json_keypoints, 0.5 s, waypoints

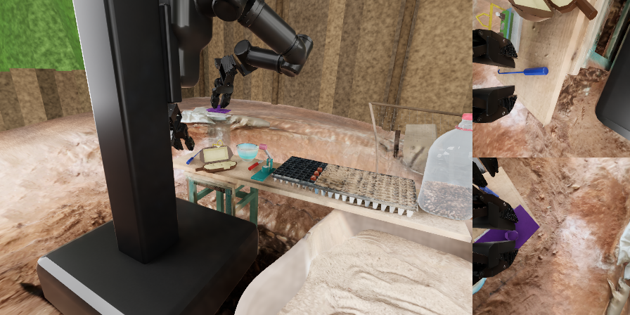R 378 90 280, 40 51 -76, 78 -62 0, 18. L 218 189 79, 54 20 -82, -34 94 0, 31. Camera -701 -649 447, 82 48 -32, 51 -86 0
{"right": {"points": [329.8, 29.4, 371.9, 363.1, 102.1, 280.4, 392.7, 78.4, 280.3]}, "left": {"points": [152.9, 165.4, 176.8, 209.1, 213.4, 78.9, 226.6, 165.3, 78.7]}}

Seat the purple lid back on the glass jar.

{"right": {"points": [337.5, 34.9, 349.4, 378.4, 101.5, 257.8, 393.9, 89.0, 257.8]}, "left": {"points": [148.8, 176.9, 195.2, 204.7, 225.6, 97.3, 222.6, 176.9, 97.1]}}
